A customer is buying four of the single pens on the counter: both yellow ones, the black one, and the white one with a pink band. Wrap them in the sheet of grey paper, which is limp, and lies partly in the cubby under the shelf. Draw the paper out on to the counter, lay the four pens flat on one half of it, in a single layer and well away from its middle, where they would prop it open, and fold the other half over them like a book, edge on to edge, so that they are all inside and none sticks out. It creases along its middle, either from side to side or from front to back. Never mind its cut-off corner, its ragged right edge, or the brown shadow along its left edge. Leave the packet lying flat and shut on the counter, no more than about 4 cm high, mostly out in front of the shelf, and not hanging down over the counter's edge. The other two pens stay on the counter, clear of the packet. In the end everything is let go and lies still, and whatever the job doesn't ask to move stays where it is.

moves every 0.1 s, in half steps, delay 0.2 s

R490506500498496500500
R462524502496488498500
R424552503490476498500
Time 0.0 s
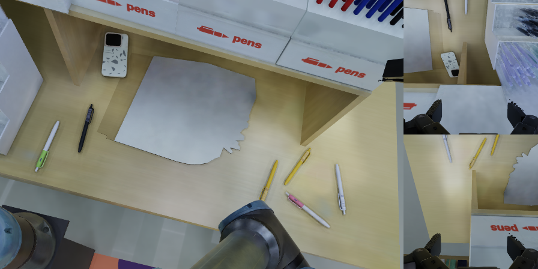C566 R607609326512587548402503521088 L431612361510588547402499521088

R388576499486464497500
R363594488484454495500
R349604475482446491500
R348610459482444491500
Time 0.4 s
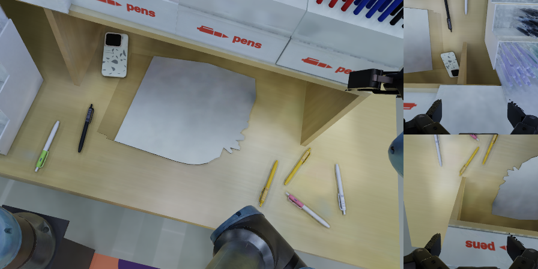C566 R589622326505590543400505500088 L431612361510588547402499521088

R355608446481444489500
R373602438485448489500
R395588441487452489500
R424568447490462490500
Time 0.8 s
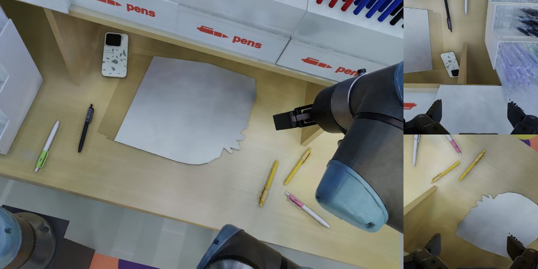C566 R562641317498595532407510465088 L431612361510588547402499521088

R454542466494476494500
R481518483498490496500
R496504496
hold
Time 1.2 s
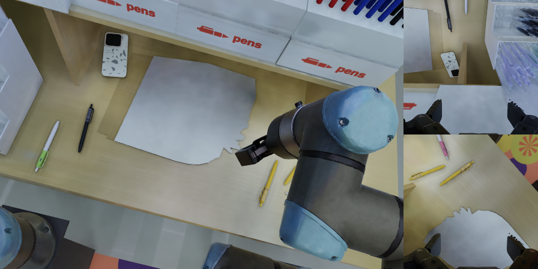C566 R552650310496596527415511449088 L431612361510588547402499521088

hold
hold
R498502506500498500500
R491512518496492500500
R480530535492484500500
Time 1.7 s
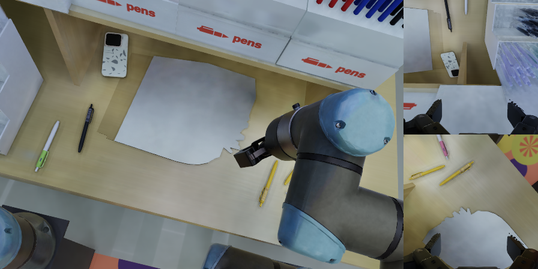C566 R552651310497596527415512449088 L431612361510588547402499521088

R464548552490474498500
R447566562490468496500
R429588565486462495500
R413608560484458493500
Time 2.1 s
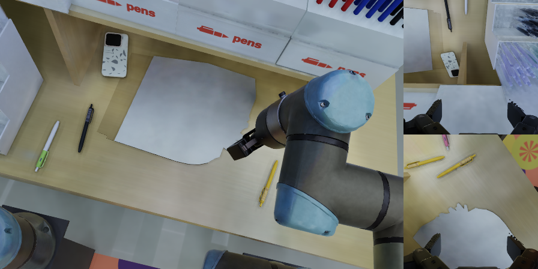C566 R546658318494597522423510437088 L431612361510588547402499521088

R398626549484454493500
R387636535486454491500
R385644517486456491500
R390644497486458491500
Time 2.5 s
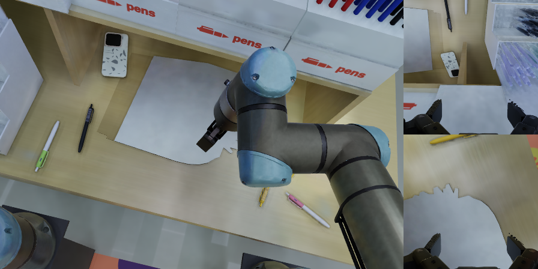C566 R528680328494599511444506417088 L431612361510588547402499521088

R401634484490462492500
R417616478492468492500
R437592475494476494500
R461558482494484496500
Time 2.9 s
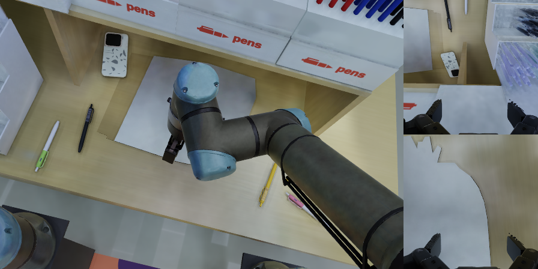C566 R510704326498600502466502406088 L431612361510588547402499521088

R482526493498492498500
R496506500
hold
hold
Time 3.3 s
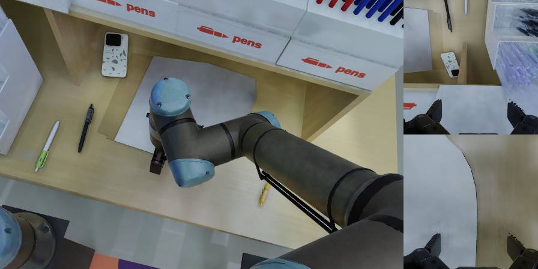C566 R505712323500600500473500404088 L431612361510588547402499521088

hold
R500502500500500500460
R500504500500500500460
R500506500500500500460
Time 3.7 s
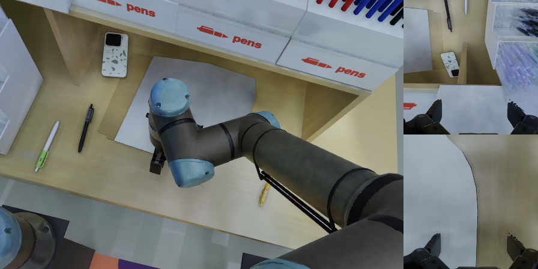C566 R505712323500600500473500404087 L431612361510588547402499521088

R500506500500500500461
R500506498500500500477
R500508498500500500485
R502508498
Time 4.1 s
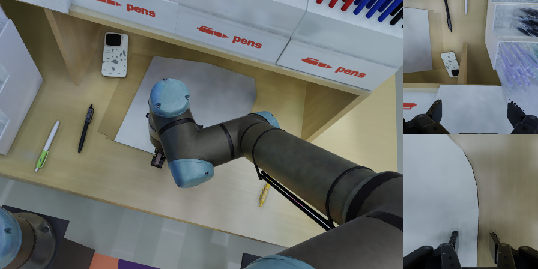C566 R505712324500600500473500404029 L431612361510588547402499521088

R502506498
R500504498
R500504498
R500504498
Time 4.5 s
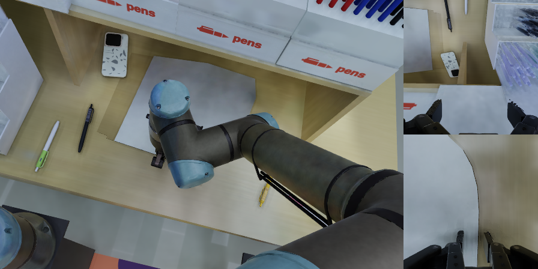C566 R505713324500600500473500404029 L431612361510588547402499521088

hold
R500504500
hold
hold
R500502500
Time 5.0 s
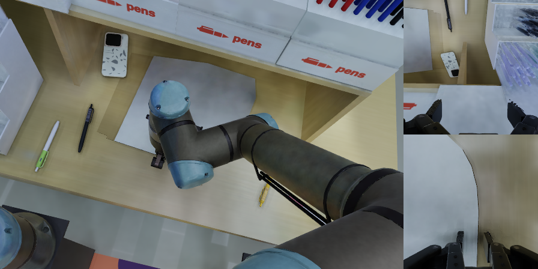C566 R505714324500600500473500404029 L431612361510588547402499521088

R500504498
R500504500
R500500500
hold
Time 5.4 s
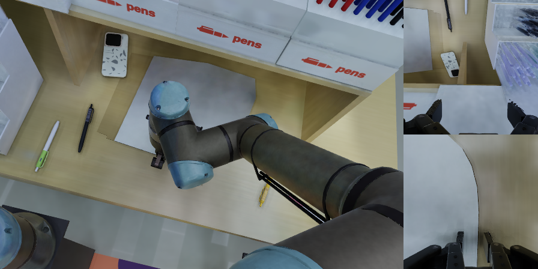C566 R505714324500600500473500404029 L431612361510588547402499521088

hold
R500496500
R500494500
R498492500
R498494502
R498496504
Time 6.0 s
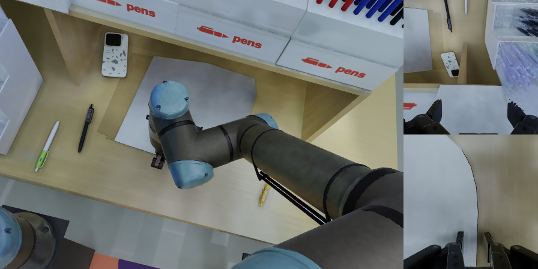C566 R505714323500600500473500404029 L431612361510588547402499521088

R498498504502500500471
R498498504502500500471
R498498502502500500473
R500498500500500500490
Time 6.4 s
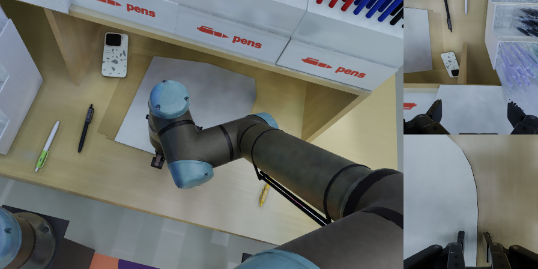C566 R505714324500600500473501404010 L431612361510588547402499521088

R500498500500500500492
R500498500500500500492
R500498502500500500492
hold
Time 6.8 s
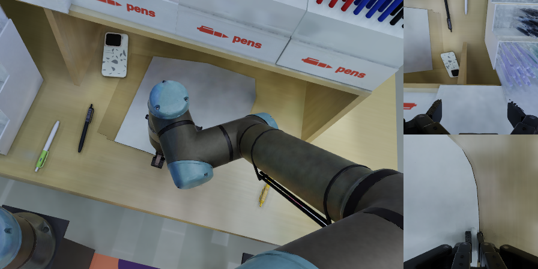C566 R505713324500600500473500404009 L431612361510588547402499521088

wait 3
R500490500
R500480500
R500482500
R500492500
hold
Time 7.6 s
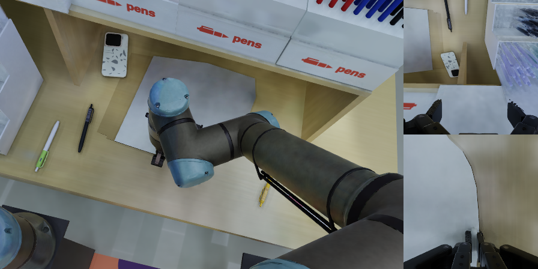C566 R505711324500600500473500404009 L431612361510588547402499521088

hold
R491500480
R469500431500504500492
R450502370500506500492
R447504332498508500492
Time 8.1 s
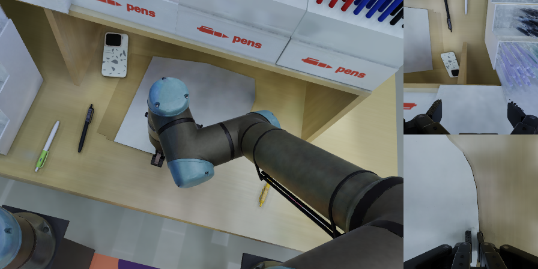C566 R504711322500600500472500404009 L431612361510588547402499521088

R461506338498508500492
R479506383498506500492
R493504442
R499502484
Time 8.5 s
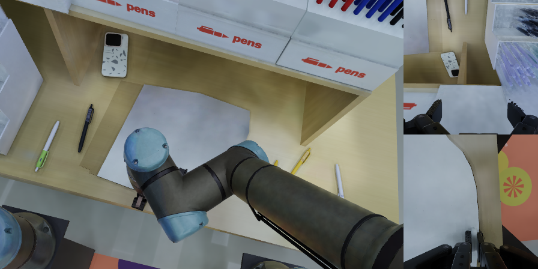C566 R495711292500600499467500405009 L431612361510588547402499521088

hold
hold
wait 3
R500504500500500500514
R500506500500500500513
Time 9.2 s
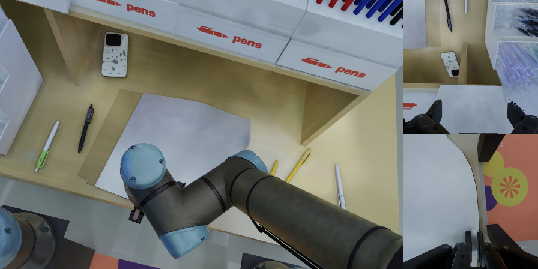C566 R495711290500600499467499405009 L431612361510588547402499521088

R500480500500500500528
R500454500500500500517
R498456502502500500514
R498480502
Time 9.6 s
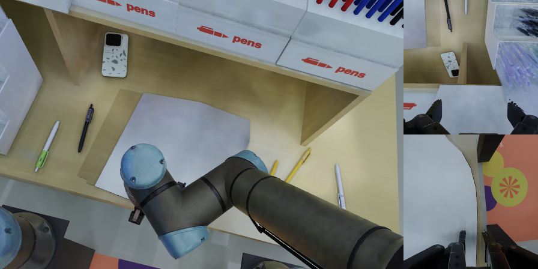C566 R495710290500600499467499405030 L431612361510588547402499521088

hold
hold
hold
R498500504500502500500
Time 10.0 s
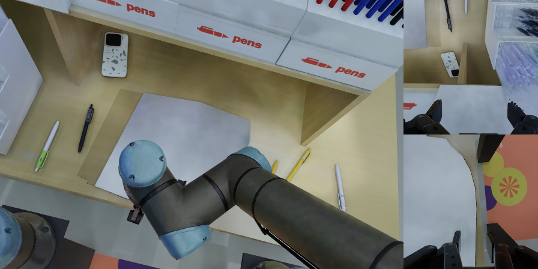C566 R495706290500600500467500406037 L431612361510588547402499521088

R493498512500508500500
R485496525502516500500
R478492537504524500500
R470492549506530500500
R461490560508538500500
R453492568508544500500
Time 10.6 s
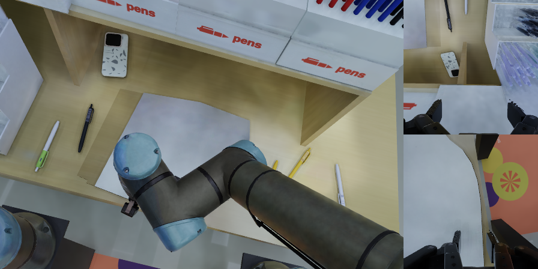C566 R491705296500600502455502411037 L431612361510588547402499521088

R449492572510548502500
R445494578510550502500
R442496581510554504500
R438498583510556504500
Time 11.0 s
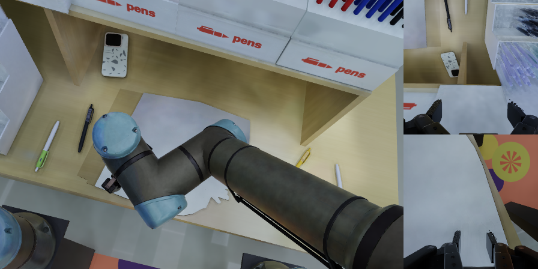C566 R482703309501600508431507428037 L431612361510588547402499521088

R436502581512558505500
R436504581512556505500
R435506577512556507500
R439506573510552508500
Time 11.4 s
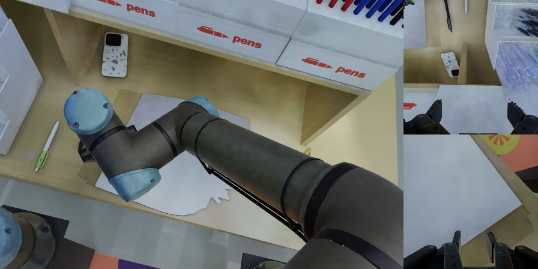C566 R471703324502599514410508458037 L431612361510588547402499521088

R441508569510550510500
R447510562510546510500
R450512554508542508500
R458512544508536506500
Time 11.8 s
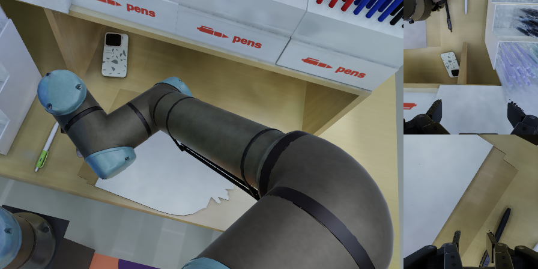C566 R460704337502598520401505489037 L431612361510588547402499521088

R466510536506530506500
R475510525504522506500
R483506517502512504500
R492504508
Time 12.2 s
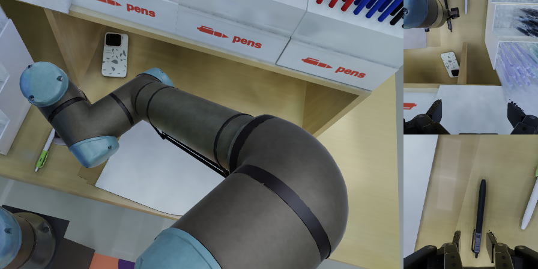C566 R454706343503597524400501508037 L431612361510588547402499521088

R498502502
hold
hold
hold
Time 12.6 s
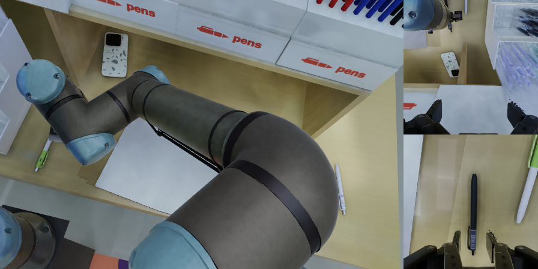C566 R452706345503597524401500511037 L431612361510588547402499521088

R500512494494500500500
R499520488486500501500
R501528482482500503500
R501524484482500503500
R501518486488500503500
R500518490490500500500
